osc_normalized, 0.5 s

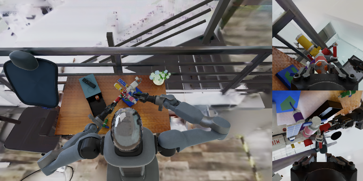R 413 -25 247, 34 92 -20, -86 39 34, 22. L 402 121 155, 75 -66 9, -52 -49 70, 34. Camera -157 -35 1370, 48 -1 -88, -2 -100 0

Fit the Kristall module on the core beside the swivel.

[0.000, 0.000, 0.000, 0.000, 0.000, 0.000, 0.56, -0.021, 0.018, 0.058, 0.148, 0.157, 0.022, 1.00]
